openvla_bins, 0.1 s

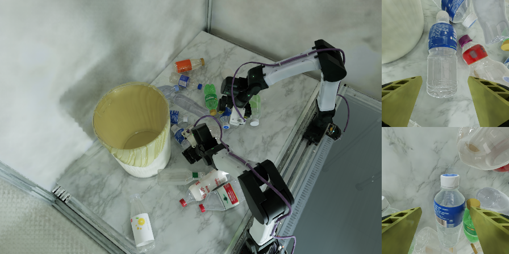R 177 -59 1158, -24 47 85, -97 -20 -15, 84. L 19 79 1073, -28 -4 96, 75 -63 19, 79. Camera 1029, -1 -51 -86

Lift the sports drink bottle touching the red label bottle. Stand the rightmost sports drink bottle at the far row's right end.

128 130 131 128 128 128 233 128 130 132 127 129 128 213
